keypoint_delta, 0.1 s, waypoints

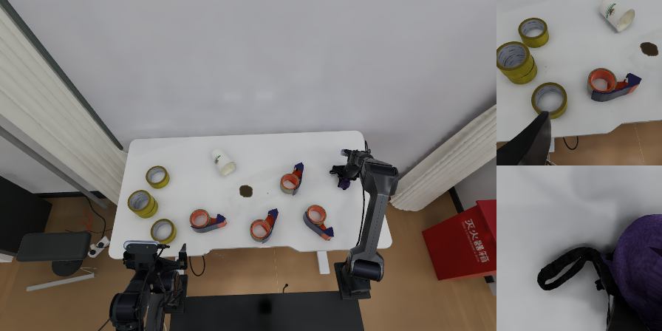R 428 1156 554, 4 100 9, 95 -1 -30, 26. L -267 824 169, 3 68 73, 100 -2 -2, 124. Camera 1180, -2 88 47, 100 2 0

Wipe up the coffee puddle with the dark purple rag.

R497506497512500494486500502
